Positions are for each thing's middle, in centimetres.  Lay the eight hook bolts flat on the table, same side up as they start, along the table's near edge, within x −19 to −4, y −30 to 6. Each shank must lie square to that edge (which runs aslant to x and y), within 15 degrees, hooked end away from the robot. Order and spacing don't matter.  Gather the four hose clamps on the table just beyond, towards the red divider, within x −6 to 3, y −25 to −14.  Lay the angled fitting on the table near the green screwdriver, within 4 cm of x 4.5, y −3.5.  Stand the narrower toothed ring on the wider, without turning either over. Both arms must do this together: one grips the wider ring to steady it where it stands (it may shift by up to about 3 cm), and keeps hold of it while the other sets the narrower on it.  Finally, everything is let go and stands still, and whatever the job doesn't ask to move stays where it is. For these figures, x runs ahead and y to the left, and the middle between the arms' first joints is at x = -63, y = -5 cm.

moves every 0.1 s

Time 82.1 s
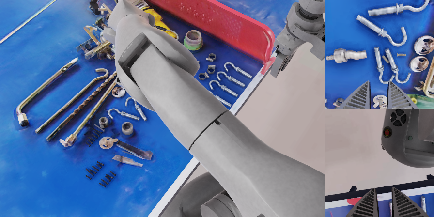C555 R579747456491599509432500427027e661646432 L492753456517593532412500547032e503623365

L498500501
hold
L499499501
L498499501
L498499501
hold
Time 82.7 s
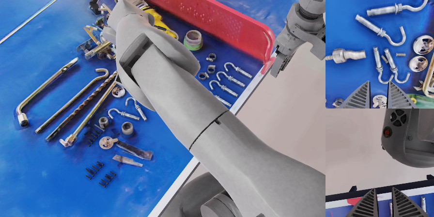C555 R579747456491599509432500427027e661646432 L491753456517593532412500547032e503623365

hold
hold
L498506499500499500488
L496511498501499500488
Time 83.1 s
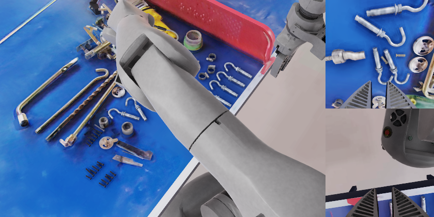C555 R579747456491599509432500427027e661646432 L491755456517593532412500547022e503624365

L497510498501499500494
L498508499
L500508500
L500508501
